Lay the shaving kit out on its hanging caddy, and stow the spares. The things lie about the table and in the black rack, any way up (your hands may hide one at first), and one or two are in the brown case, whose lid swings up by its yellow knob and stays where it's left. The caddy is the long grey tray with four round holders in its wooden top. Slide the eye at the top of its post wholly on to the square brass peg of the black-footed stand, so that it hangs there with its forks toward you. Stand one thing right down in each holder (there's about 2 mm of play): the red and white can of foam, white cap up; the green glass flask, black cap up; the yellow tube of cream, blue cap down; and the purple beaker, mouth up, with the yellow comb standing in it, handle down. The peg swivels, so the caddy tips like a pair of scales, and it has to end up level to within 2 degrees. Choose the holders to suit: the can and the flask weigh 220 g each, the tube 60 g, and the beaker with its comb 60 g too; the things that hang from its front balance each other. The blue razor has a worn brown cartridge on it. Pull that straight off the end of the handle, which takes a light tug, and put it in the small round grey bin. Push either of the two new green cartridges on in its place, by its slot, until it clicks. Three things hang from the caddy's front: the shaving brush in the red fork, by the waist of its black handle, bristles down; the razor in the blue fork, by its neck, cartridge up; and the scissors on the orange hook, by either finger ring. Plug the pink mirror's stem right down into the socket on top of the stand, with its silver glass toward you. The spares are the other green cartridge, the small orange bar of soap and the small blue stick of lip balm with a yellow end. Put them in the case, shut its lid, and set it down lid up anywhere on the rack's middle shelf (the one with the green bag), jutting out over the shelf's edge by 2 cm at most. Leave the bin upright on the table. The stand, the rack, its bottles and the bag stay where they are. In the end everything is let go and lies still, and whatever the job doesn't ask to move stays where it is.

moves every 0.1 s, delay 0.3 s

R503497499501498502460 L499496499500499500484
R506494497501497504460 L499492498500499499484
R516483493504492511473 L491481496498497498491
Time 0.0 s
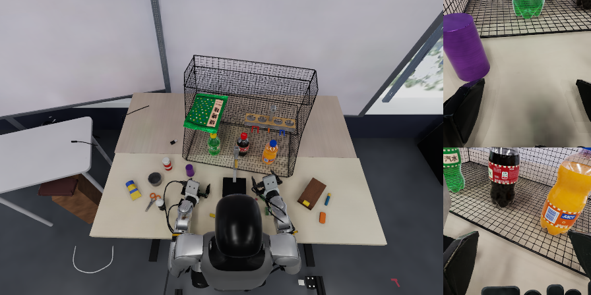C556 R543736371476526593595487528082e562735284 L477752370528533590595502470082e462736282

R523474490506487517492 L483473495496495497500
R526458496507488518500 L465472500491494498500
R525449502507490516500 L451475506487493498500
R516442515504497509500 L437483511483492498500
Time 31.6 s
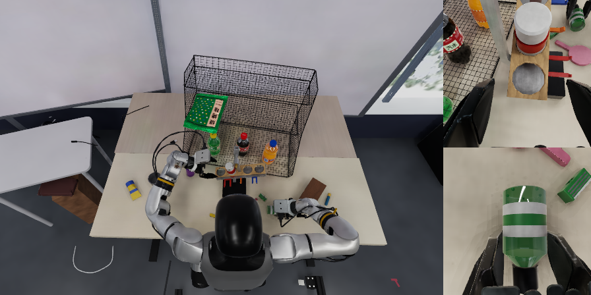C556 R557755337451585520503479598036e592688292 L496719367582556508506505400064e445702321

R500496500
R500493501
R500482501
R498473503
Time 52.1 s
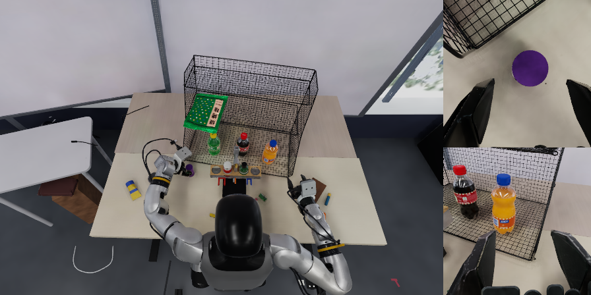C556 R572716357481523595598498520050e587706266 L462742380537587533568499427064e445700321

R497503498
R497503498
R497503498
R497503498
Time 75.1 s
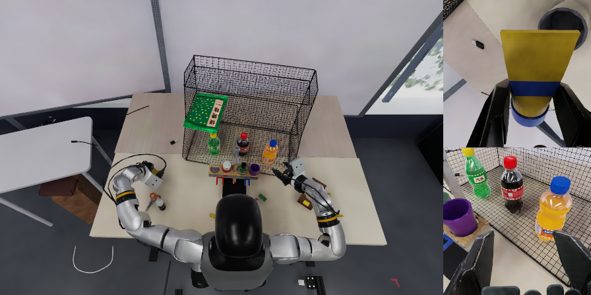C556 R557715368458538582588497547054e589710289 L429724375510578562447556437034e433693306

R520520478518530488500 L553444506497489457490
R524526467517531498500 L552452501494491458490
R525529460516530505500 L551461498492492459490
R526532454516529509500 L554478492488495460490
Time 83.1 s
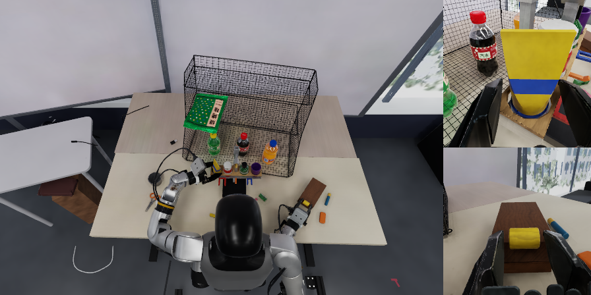C556 R590743342562500579579500438036e560729262 L498720369586521546547499412049e444720306

hold
hold
R500499500501500500464
R500499500501500500464
R500499500501500500477
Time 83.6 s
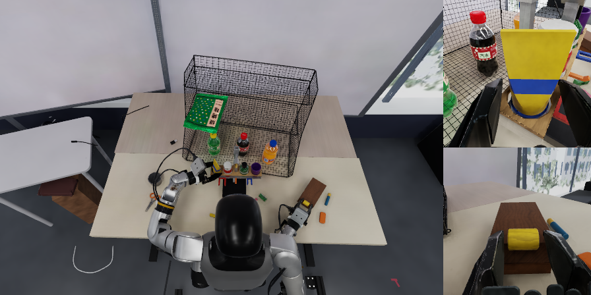C556 R590743342562500579579500438036e560729262 L498720369586521546547499412049e444720306

R500500500500500500476
R500500500500500500476
hold
hold
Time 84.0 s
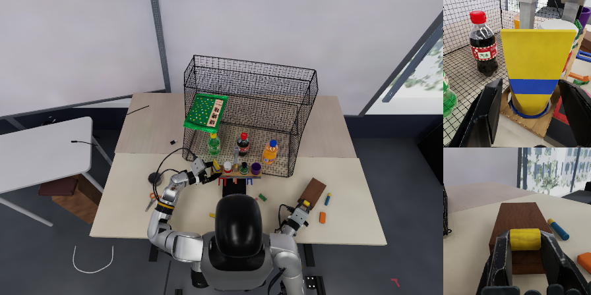C556 R590743342561500579579500439024e560729262 L498720369586521546547499412049e444720306

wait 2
R501496500499500501490
R502492501498500502490
R504483505496500504490
R505476508494500506490
R508470511491500507490
R510468513490500508490
R513468516489500509490
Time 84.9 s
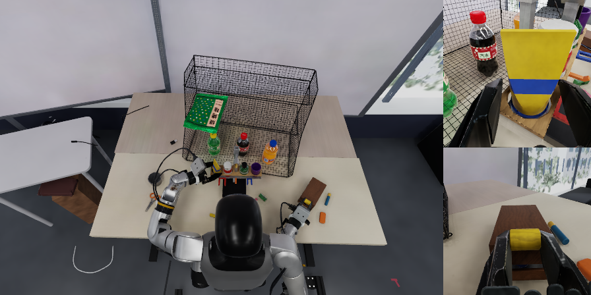C556 R591739344561506579579500439024e564728262 L498720369586521546547499412049e444720306

R514470518489500510490
R517475521489500510490
R520478522488500509490
R524484523488500509490
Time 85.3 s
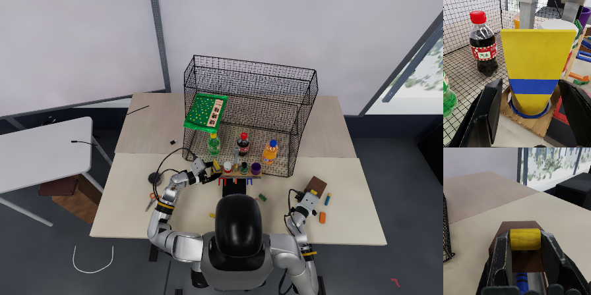C556 R595728350560521577579501439024e573726270 L498720369586521546547499412049e444720306

R527488523487501510490
R529492525488502511490
R530494526488502510490
R530500527488502510490
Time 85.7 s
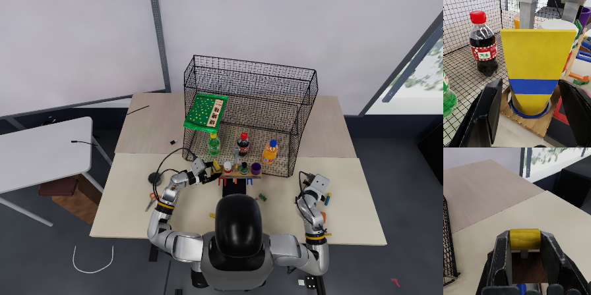C556 R601720360555537575580500441024e582720285 L498720369586521546547499412049e444720306

R529505528487502510490
R527510526488502510490
R527512523489502508490
R522512515491502505490
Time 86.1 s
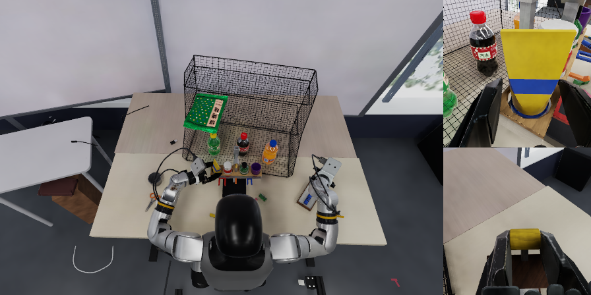C556 R610718370551553568580501440024e586711299 L498720369586521546547499412049e444720306

R517512509493502504490
R511509501495502502490
R506507497496501501490
R502506496497500500490
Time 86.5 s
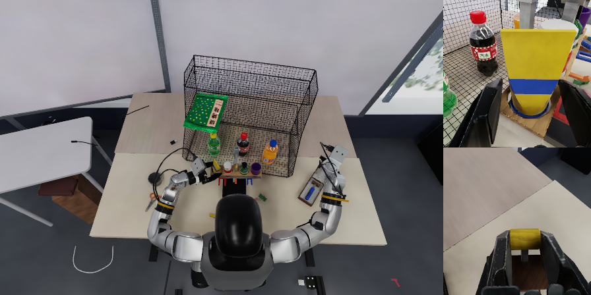C556 R616720378547562563579502439024e586703308 L498720369586521546547499412049e444720306

R502505496497500500490
R502505496497501500490
R502505495497501500490
R502505496497501500490
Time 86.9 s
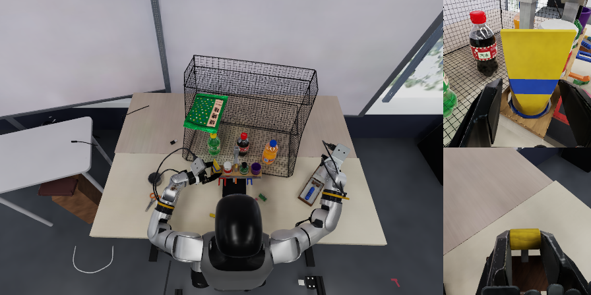C556 R617721379546562563579503439024e586701309 L498720369586521546547499412049e444720306

R502504496497501500490
R501504496
R501503497
R501503498
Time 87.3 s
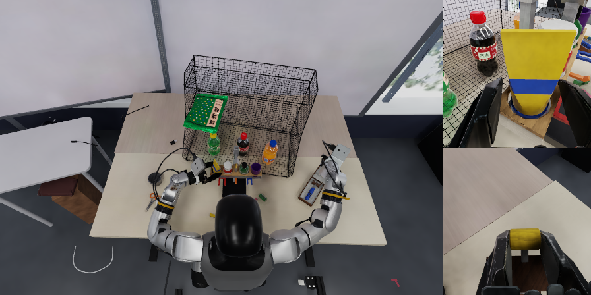C556 R617721379546562563579503439024e586701309 L498720369586521546547499412049e444720306

R500503498
R500503499
R500503499
R501503499
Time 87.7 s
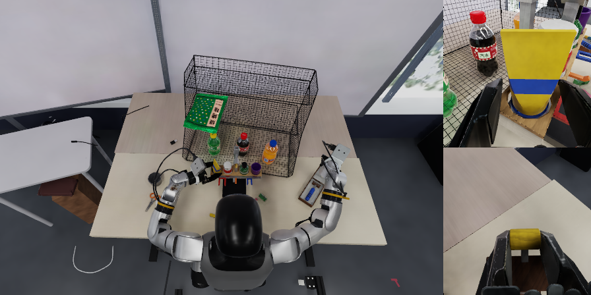C556 R618721379547563562579502439024e586701309 L498720369586521546547499412049e444720306

R500503499
R500503499
R500502499
R500503499
R500503499
R500503499
R500503499499500501524
R500502499499500501524
R500501500500500500520
R499500501501499500505
hold
R498500501
hold
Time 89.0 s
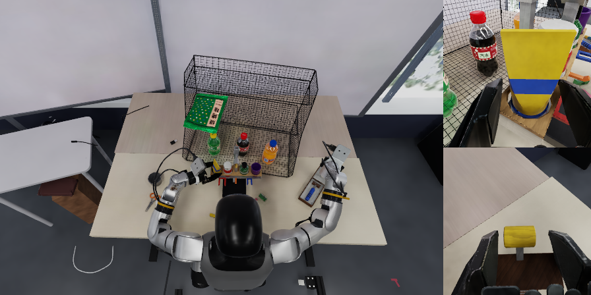C556 R618722378548564561578501438047e586701309 L498720369586521546547499412049e444720306

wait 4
R499497501 L498498499
R499495500 L496496498
R499485499 L489491495
R499475499 L484486491
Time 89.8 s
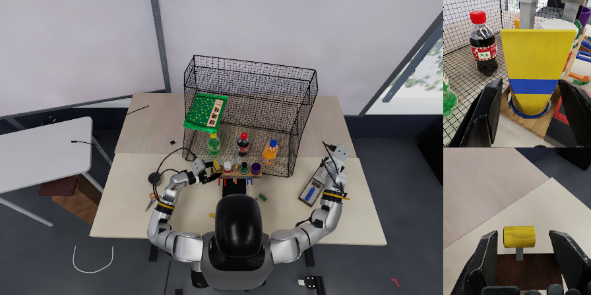C556 R618722378547564561579501438047e586701309 L498720369586521546547499412049e444720306

R499467500 L480483488
R500458502505501500500 L480481487
R498463499506500499500 L485483485500502501500
R495471496507500498500 L490486483501503504500
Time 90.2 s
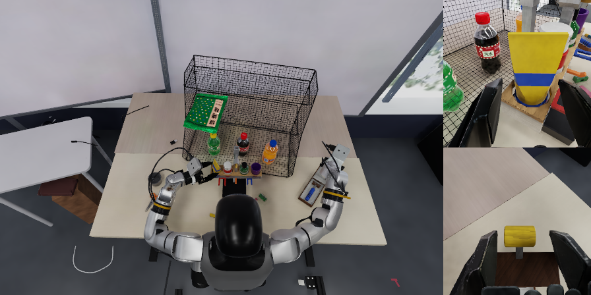C556 R617719376546567558580498440048e586699310 L493717367586522546548500412049e441717303

R487481491511497496500 L501490474501508511500
R481484489515495495500 L508494466501511517500
R475494482516494494500 L516500458500515524500
R474496478516495493500 L521504454499516528500
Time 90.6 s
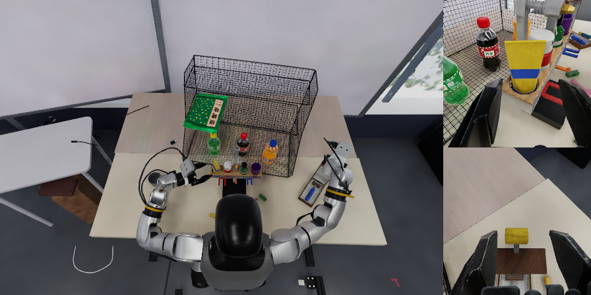C556 R616714374546566559580497440048e586698309 L489713362586526544545503411049e437713301

R474508471514497493500 L524519457494517530500
R475516469512499493500 L525534461488515530500
R476526472511503495500 L520549467484514531500
R477531478511505496500 L516559469483513533500
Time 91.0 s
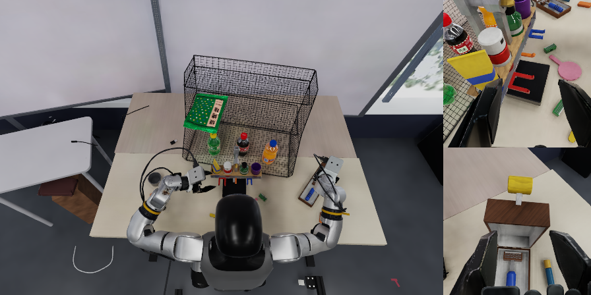C556 R606724363545560566584495447048e585713294 L496711347579554528522518404049e435702304

R477535485511506498500 L506566472488515534500
R477535488510506498500 L497568475494518534500
R483523495510504498500 L491562479498519530500
R488512500509503498500 L492555481500519527500
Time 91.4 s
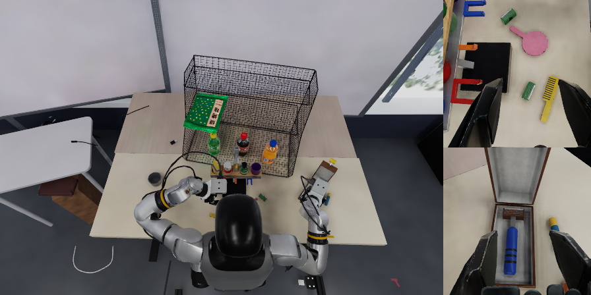C556 R599739351549557566582496443048e578725281 L504724337562578506499509400049e440697316

R494499505508501498500 L493539487500513519500
R498496505505501499500 L494526493501508513500
R500492505505500499500 L495513498501503506500
R500492505504500500500 L498506501
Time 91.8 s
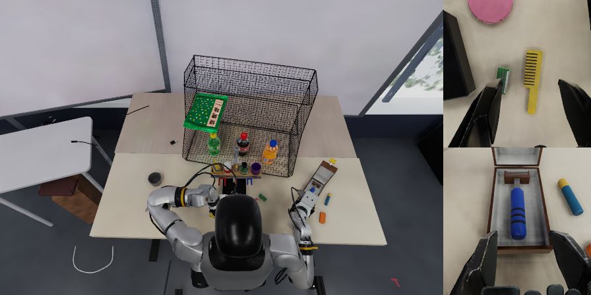C556 R593750347552554566579499438048e569730272 L503743329532594493473502404049e448697325

R500491505505500499500 L500502502
R500492505504500499500 L501501502
R500492504504500499500 L501501502
R499495503 L501501502
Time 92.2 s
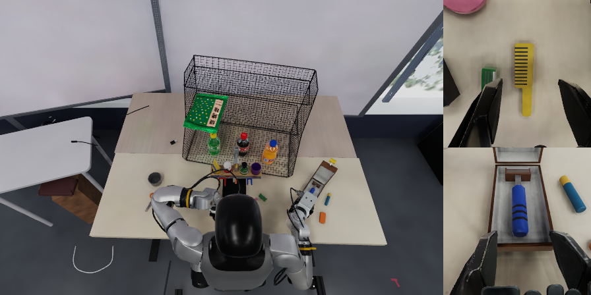C556 R593751347553553566579499438048e568730271 L502748327524597492468500405049e451698327

R500496502 L500501502
R500498501 L500500502
hold
hold
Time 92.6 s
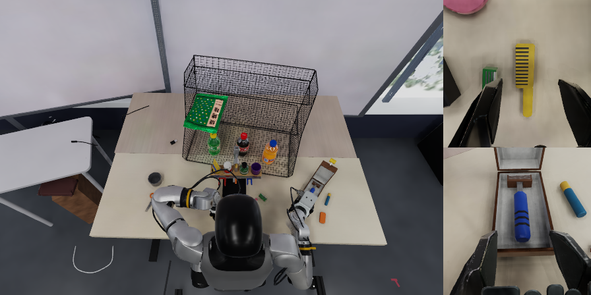C556 R593749348553551568578501438048e568730272 L502748328524597492468500405049e451698327

hold
hold
L501504500500500500483
L502508500500500500483
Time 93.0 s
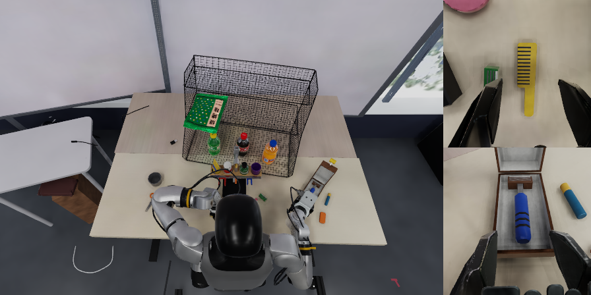C556 R593749348553551568578501438048e568730272 L502748328524597493468501405049e452698327

L504517499499500500490
L506524498
L505522498
L504516499
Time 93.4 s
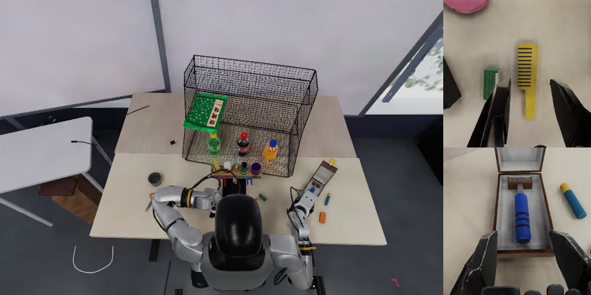C556 R593749348553551568579501438048e568730272 L503750328524597492468500405033e452699327

L502508500
L501504499
hold
hold
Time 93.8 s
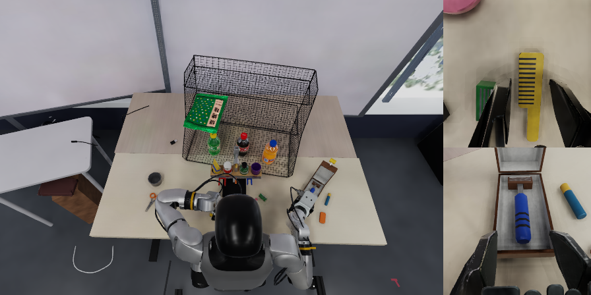C556 R593749348553551568579501438048e568730272 L504757328524597492468500405033e454703327

hold
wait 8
L500501498499500500467
L500501498499500500467
L499501498499500500481
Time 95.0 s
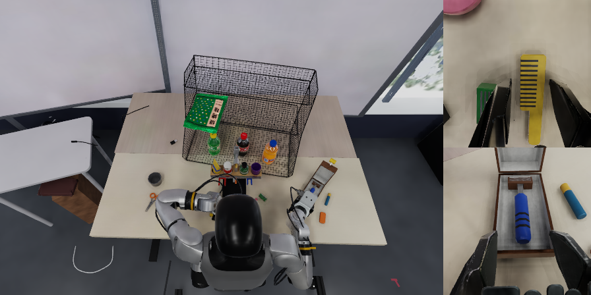C556 R593749348553551568579501438048e568730272 L504757328524597492468500405033e454703327

L499501498499500500481
L499501499499500500481
hold
hold
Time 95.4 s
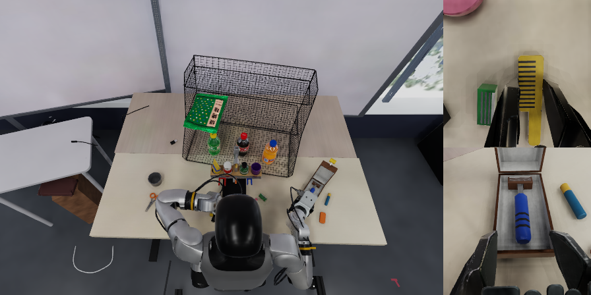C556 R593749348553551568579501438048e568730272 L505757328525597493468501405020e454703327

hold
hold
L499498499
L499495499
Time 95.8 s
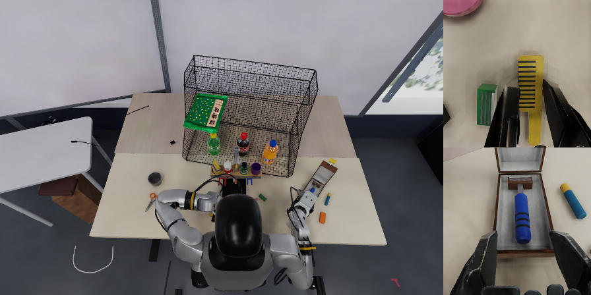C556 R593749348553551568579501438048e568730272 L505757328525597492468501405020e453703327

L499485499
L500474500
L502467502
L502466501
L503469500501500493490
L503471500501501488490
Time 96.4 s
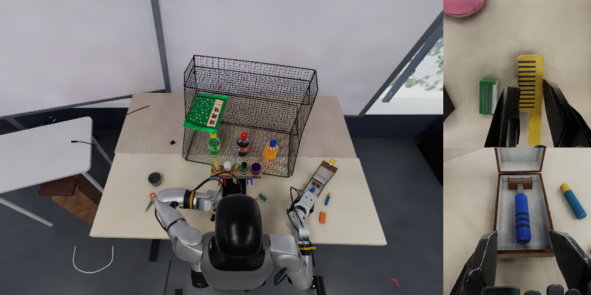C556 R593749348553551568579501438048e568730272 L504751328524597492468500405020e453700327

L505471500502502479490e466487477
L509469499503505472490e461489467
L511468497503506467490
L514466498504507464490
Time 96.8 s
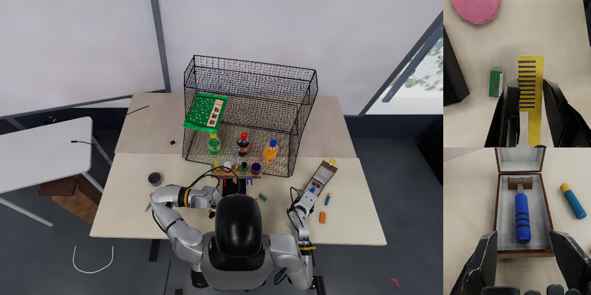C556 R593749348553551568579501438048e568730272 L504742328534594493469504405020e447697323

L514463500505507464490
L513461502506506464490
L512458503506505463490
L512456504506503463490
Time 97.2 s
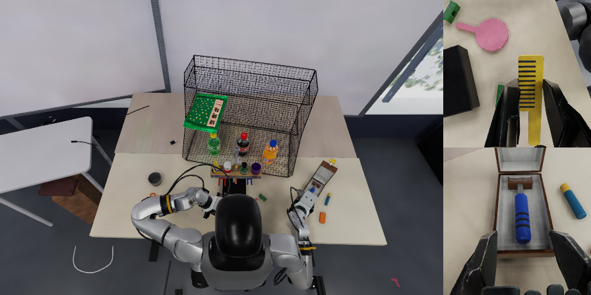C556 R593749348553551568579501438048e568730272 L505735326562578492470514406020e437695311

L519451511504497468490
L525448516502491474490
L534445521497485482490
L539446523494481488490
